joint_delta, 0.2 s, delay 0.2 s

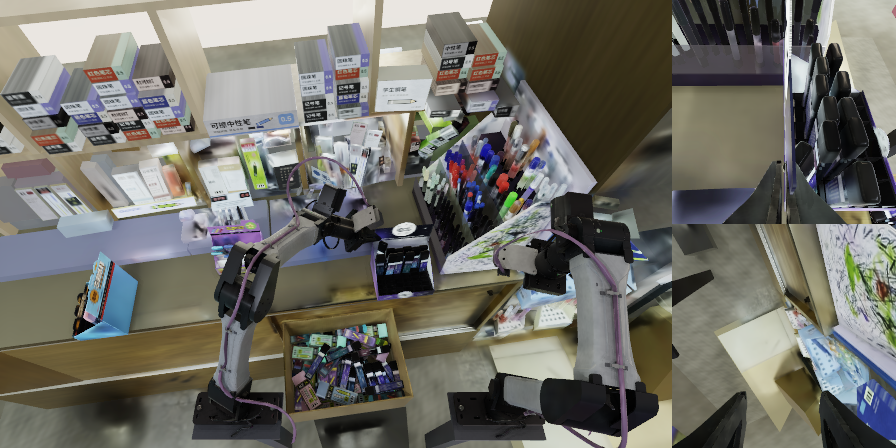R joints -11 75 89 -92 0 -86, 222 -351 283, 21 -4 -98, 95 -24 21, 40. L joints -28 123 92 -19 45 37, 412 -40 148, 8 -83 -55, -99 -12 4, 2. Camera -133 43 1016, 56 3 -83, 0 -100 -3

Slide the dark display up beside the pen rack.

R500500500500500500499 L494523509546495488498
